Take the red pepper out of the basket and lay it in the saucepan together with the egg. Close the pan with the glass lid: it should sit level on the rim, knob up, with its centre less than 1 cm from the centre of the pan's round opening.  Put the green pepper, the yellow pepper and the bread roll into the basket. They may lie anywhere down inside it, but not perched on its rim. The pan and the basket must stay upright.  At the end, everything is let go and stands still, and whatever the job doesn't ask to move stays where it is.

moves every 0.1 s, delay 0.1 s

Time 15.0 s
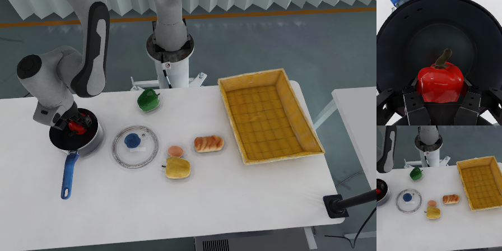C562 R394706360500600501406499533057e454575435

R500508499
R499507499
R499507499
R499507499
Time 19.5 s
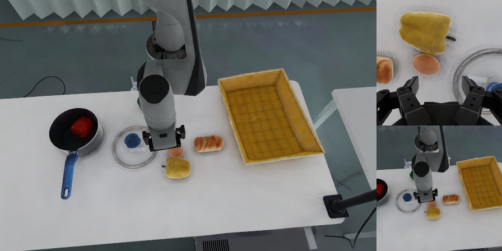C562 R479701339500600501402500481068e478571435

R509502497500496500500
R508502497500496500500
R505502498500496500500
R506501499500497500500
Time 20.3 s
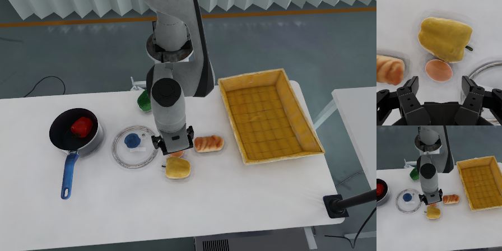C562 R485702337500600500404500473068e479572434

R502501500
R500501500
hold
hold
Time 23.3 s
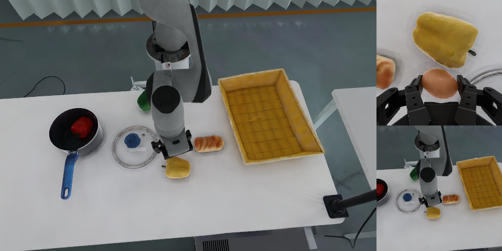C562 R479706337499600500406499466052e477574431

R469486504
R470489504500498500490
R468489504
R467490505
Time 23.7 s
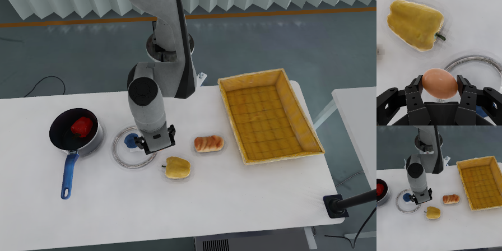C562 R466701338499600500407499464052e473571435

R467492504500499499490
R468493504500498499490
R468492504
R467491504500498500490
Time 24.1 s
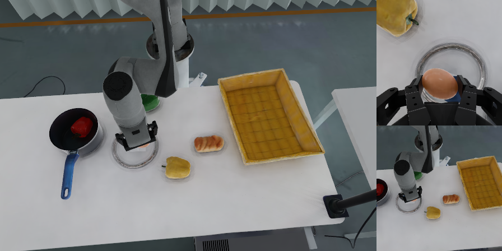C562 R451698340499600500407499463052e468570437

R467491503500497499490
R467492503
R467492503500498499490
R468492503500497500490
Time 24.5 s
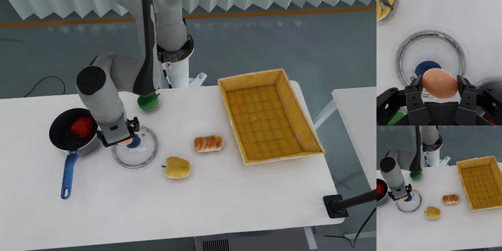C562 R437695342499600500408499460052e464569439

R468492503
R467492503500498500490
R467493503500497499490
R468494502500497499490
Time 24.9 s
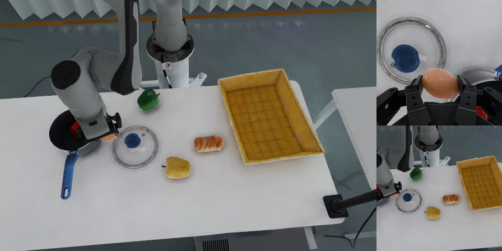C562 R423693344499600500410499457052e461570440

R467494502
R470493502500498500490
R473494502500497500490
R479495501
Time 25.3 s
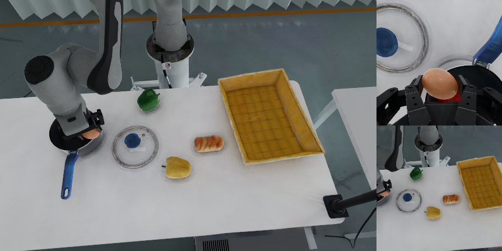C562 R410690345499600500411499454052e457571440

R481497500500498499490
R485497500500497499490
R488497500
R491497500
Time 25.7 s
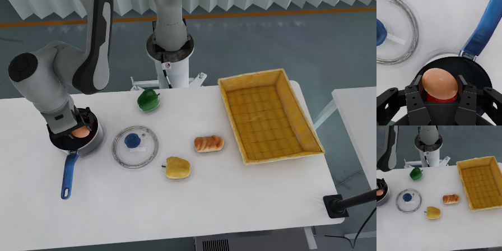C562 R403689346499600500412499452052e454572439

R492498499500498500490
R492499499
R493499500
R493498500
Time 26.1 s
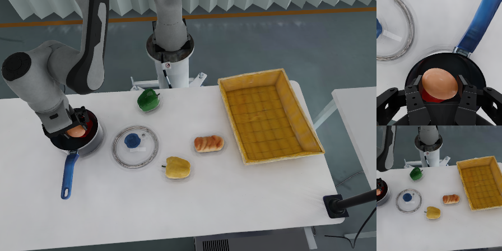C562 R400689346499600500413499451052e453573439

R493498500500499499490
R493499500
R494500500
R498500499
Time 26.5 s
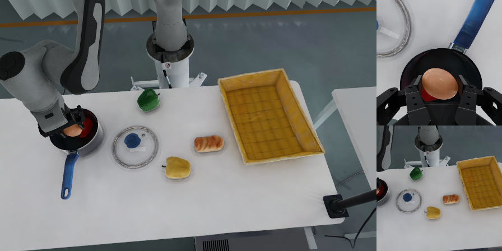C562 R397689347499600500413500450052e452573439

R501499498
R501499498
R501499498
hold
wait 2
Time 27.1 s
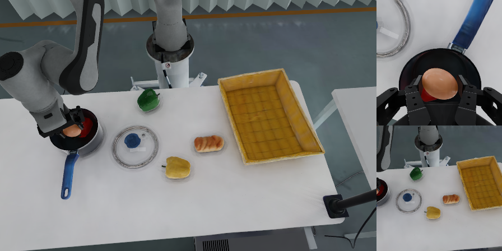C562 R397689346500600500413500450052e452574438

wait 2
R500510500
R500520500
R499529500
R499530500
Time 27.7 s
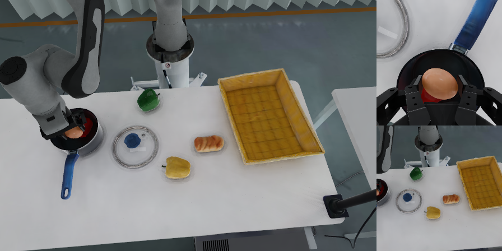C562 R397696346500600501413500450052e451576436

R500524500
R500520499
R500515499
R500513499
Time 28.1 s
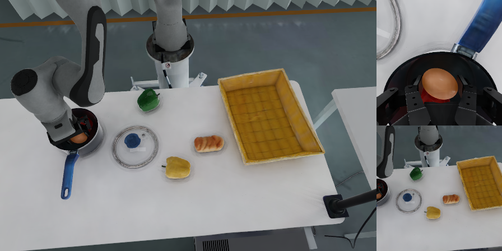C562 R397704347500600501413500450052e449579433

R500511499
R500510499
R500508499
R500507499
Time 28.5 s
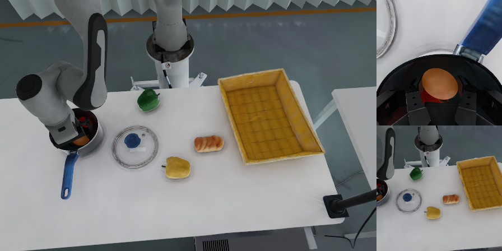C562 R397709347500600501413500450052e448581431

R501506499
R501507499
R500506499
R500505500
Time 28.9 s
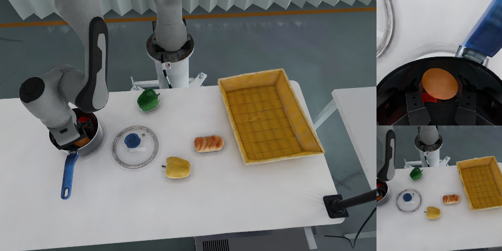C562 R397712347500600501413500450052e447583430

R500503500499499500514
R500501499499499500509
R500500499500500500509
R501500500
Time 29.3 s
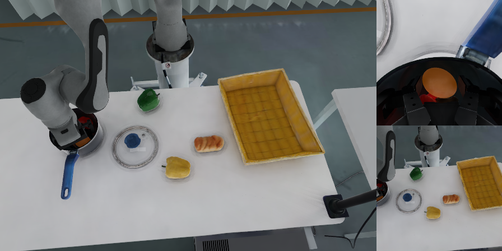C562 R397713346500600500414500449062e447583430

hold
hold
R500490500
R500480500
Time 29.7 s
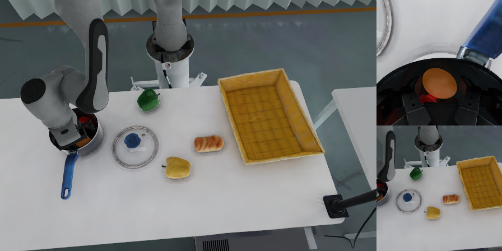C562 R397712346500600500414500449061e448582431

R501462501
R501452502
R509455502
R517464502500501500500
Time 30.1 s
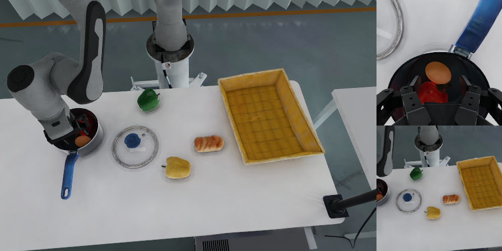C562 R397695346500600500414500450061e451576436

R529482501500504500517
R534491501500506500517
R535499500501508500514
R534502499500510501505
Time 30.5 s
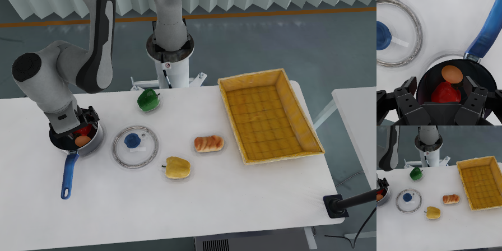C562 R411689346500600500410500457078e456571440

R533506500500512501500
R533508501500514500500
R532508501500516500500
R532508500500518500500
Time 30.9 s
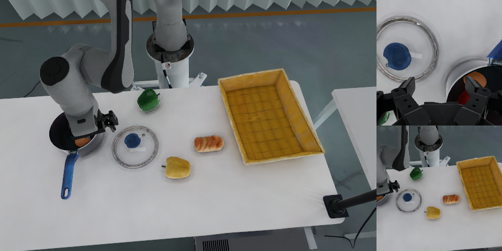C562 R424693345500600500403500477079e461569440

R530508500500519500500
R526508500500519500500
R519506500500519501500
R517506501500518501500
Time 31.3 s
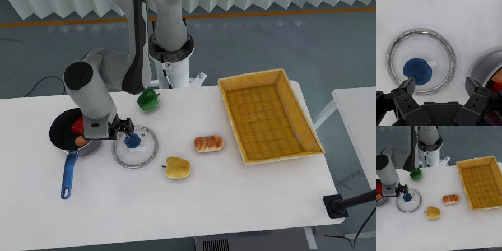C562 R435696345500600501400500505079e465569440

R515505500500518500500
R512504500500519500500
R508503500500518500500
R508504500500516500500
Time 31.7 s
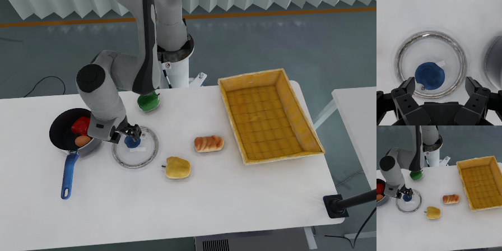C562 R441698345500600501405499532079e467569439

R507504500500514500500
R506504500500512500500
R505503500500509500500
R506504500500507500500
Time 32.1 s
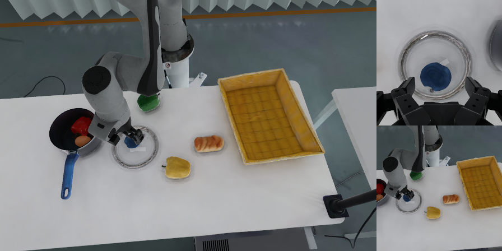C562 R443699345500600501412499548079e469569438

R505504500500505500500
R505504500500503500500
R503502500
hold
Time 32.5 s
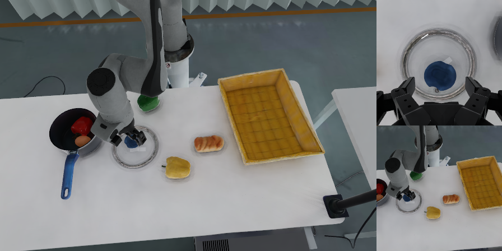C562 R445701345500600501415499552079e469570438

hold
hold
hold
hold
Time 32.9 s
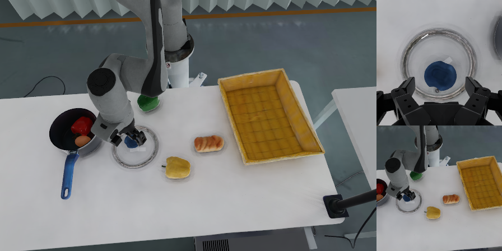C562 R445701345500600501415499553079e469570437

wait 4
R499504500
R499509501
R499511500
R500510499
R500507499
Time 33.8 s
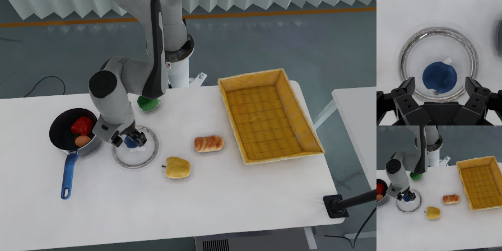C562 R445704345500600501415499553079e469571436

R500506499
R500507499
R500507499
R501506499
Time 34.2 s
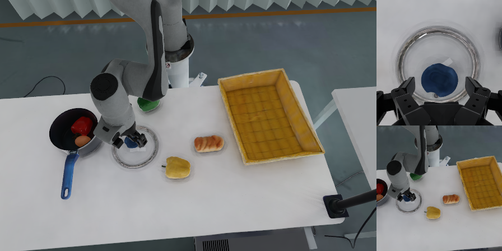C562 R445707345500600501415499553079e469572435

R501505499
R500504499499499500460
R500503499499499500460
R500502499500500500460
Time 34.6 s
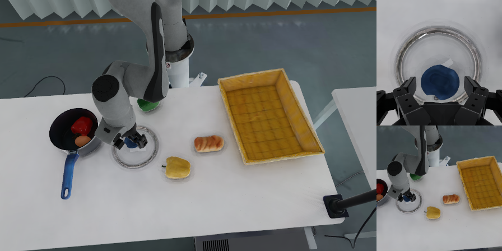C562 R445708345499600500415499552065e469572434

R501500499501500500460
R500500499501500500460
R500500499500500500460
R500500500500500500460
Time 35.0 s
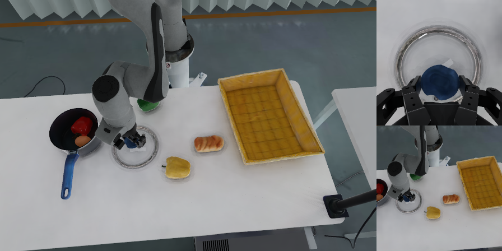C562 R445708345500600501415499552058e469572434

R500491500
R500482500
R499463500
R498453501
R490454503
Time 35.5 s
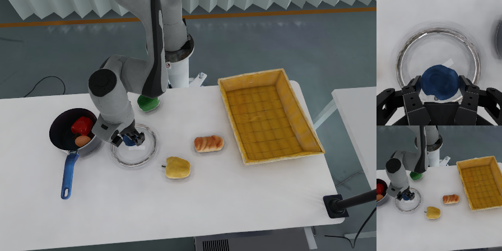C562 R445696344500600500415500552058e469569439

R483463505
R475475506500502500490
R473480506
R471485506500503500490
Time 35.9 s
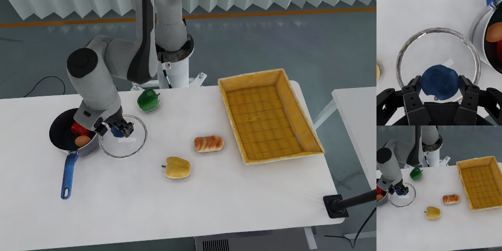C562 R436684347499600500416499554058e468565446

R470488506501504500490
R469491506500505500490
R469492505500505499490
R470495505500506499490
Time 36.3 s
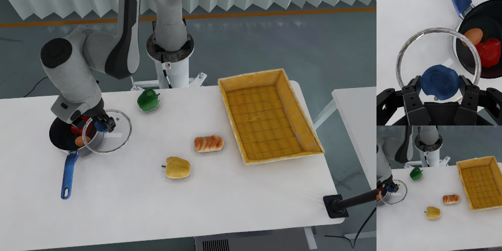C562 R423680349499600500420499560058e465564447

R470495505500506499490
R474497504500507500490
R478497504500507500490
R482498502500507500490
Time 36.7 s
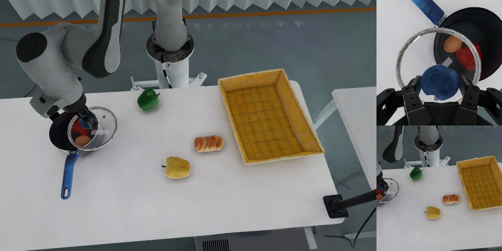C562 R411679352499600501427499568058e463565446

R484499501500507500490
R487499502500507499490
R489500502500507499490
R491499501500507500490
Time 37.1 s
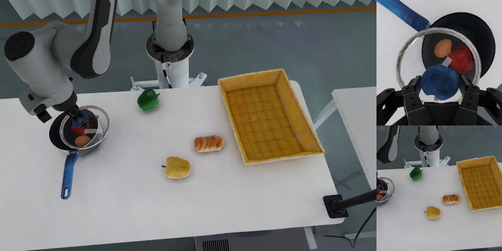C562 R405680353500600501434499575058e461566445

R492500500500506500490
R494500500500505500490
R494500501500504500490
R494500501500503500490
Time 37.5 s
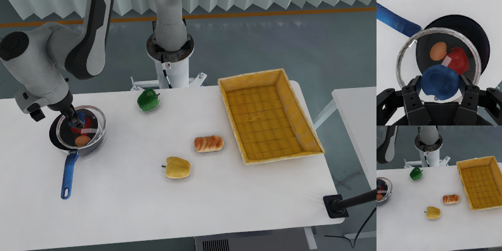C562 R403680353500600501440499580058e460567445

R494501500500503500490
R494502500
R495502500
R498500500
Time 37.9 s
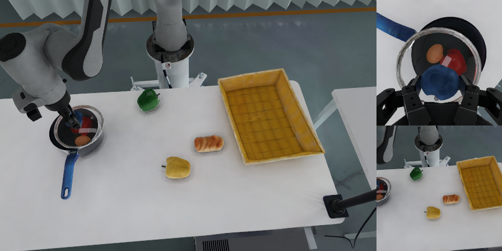C562 R400681354499600501443498582058e460567444

hold
hold
hold
hold
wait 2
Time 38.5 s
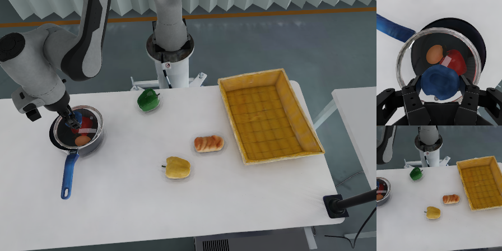C562 R400681354499600501443499582058e459568443

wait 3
R491502502500501499490
R484505503
R485505502
R489506500
R493505499
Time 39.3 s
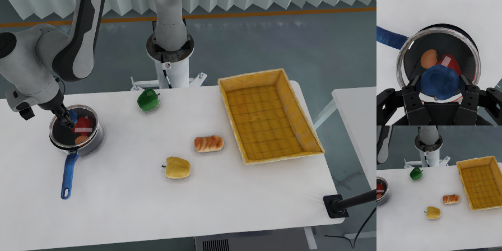C562 R395683355500600501443499582058e457569442

R491504500
R492507501
R497507499
R498506498
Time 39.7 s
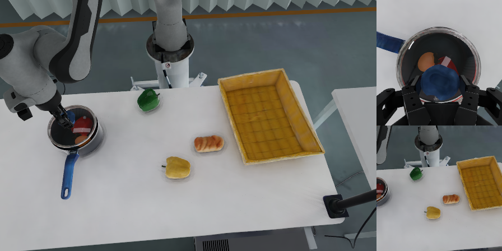C562 R393685356500600501443499582058e456570441

R498506499
R499506499
R499508499
R500509499
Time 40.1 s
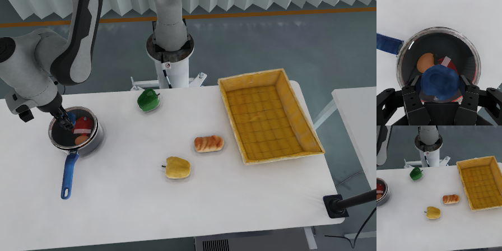C562 R392687356500600501443499582058e456570441

R500505499
R500502499
hold
hold
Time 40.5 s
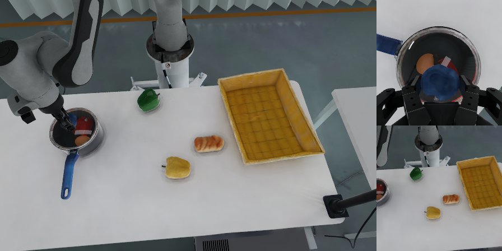C562 R392688356500600501443499582058e456571440

R499500499499500500518
R499500499499500500518
R500499499500500500518
R501499501500500500512
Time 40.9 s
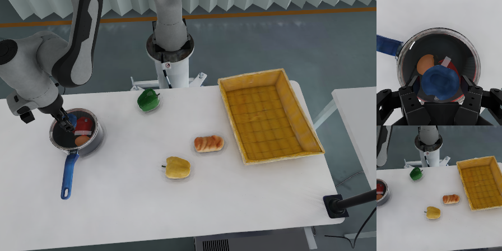C562 R392688355500600500443500582074e456570441

R505493503
R508486506
R519487513501500500509
R526492518501501500509
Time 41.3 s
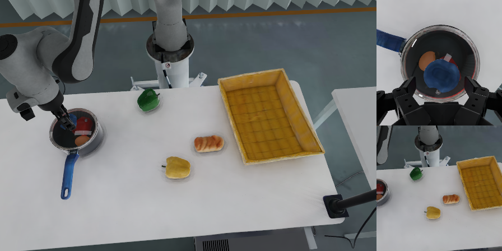C562 R396683357501600500443501582079e458568444

R530502520500501501506
R528504519
R528506519
R528507518
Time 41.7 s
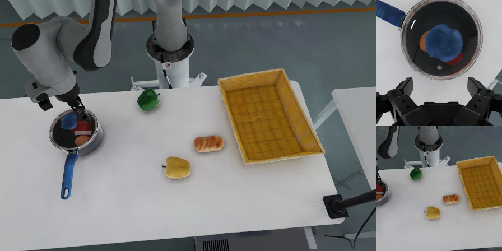C562 R408684364501600500444500583085e463562452

R528507518
R528508518
R527507518
R528507518500501500500
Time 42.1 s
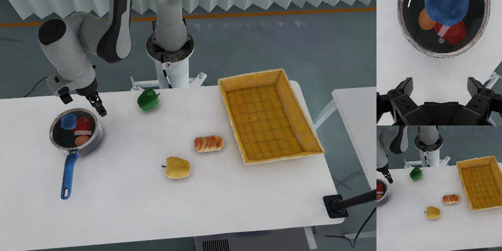C562 R420687371500600500444500583085e466559459

R528508518
R528508518
R528508518500501501500
R528507518
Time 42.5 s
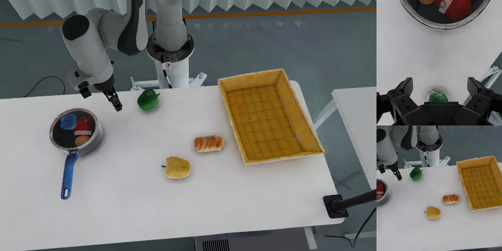C562 R432690378501600500444500583085e469557465

R527507518
R527507518500501500500
R524506516
R522505513500501501500
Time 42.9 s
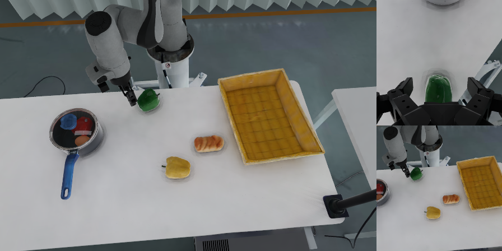C562 R443692385501600501445500584085e471555471

R517504510
R515505510
R511504508499501500500
R510503507
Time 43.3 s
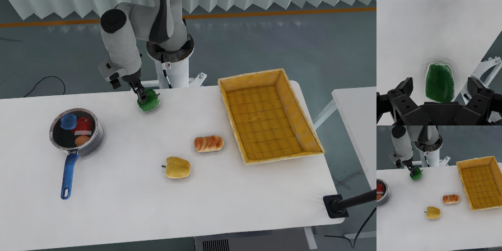C562 R449694389500600500446500584085e473555474

R509502506
R508502505500501500500
R506502504
R506502504
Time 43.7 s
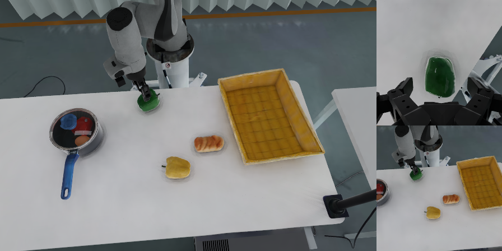C562 R452694391500600500446500584085e474555476

R506502504
R506502504
R505502504
R506501503
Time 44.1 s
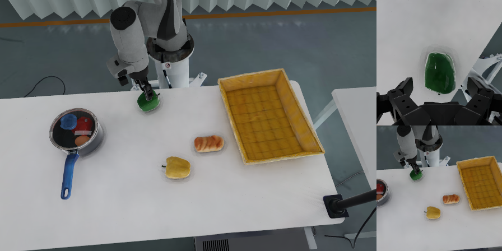C562 R455695392500600500446500584085e474555476

R504501502
hold
hold
hold
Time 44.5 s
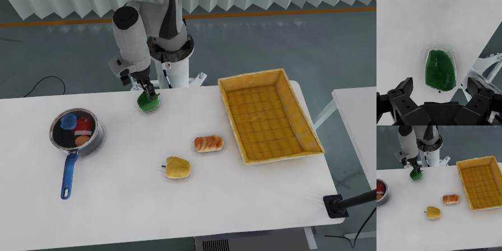C562 R456695392500600500446500584085e474555476

R499510501500503500500
R499519501501505500500
R500528501501503500500
R500529499
R501524498
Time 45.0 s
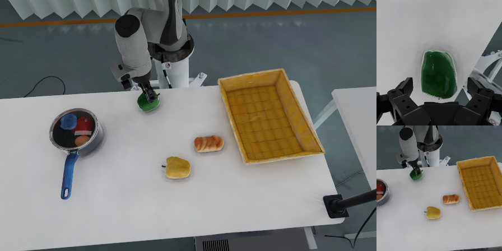C562 R455704393500600501450499587085e473556468

R500521499
R500513498
R500509499
R501504499500500500460
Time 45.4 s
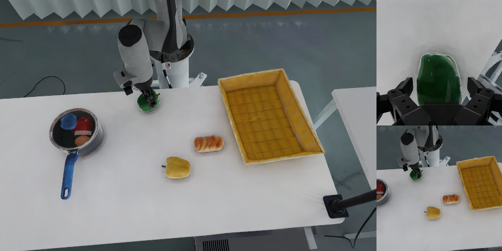C562 R455711393500600501450499587085e472558460

R501502499500500500460
R501501499500500500460
R501501499500500500460
R501502500500500500460
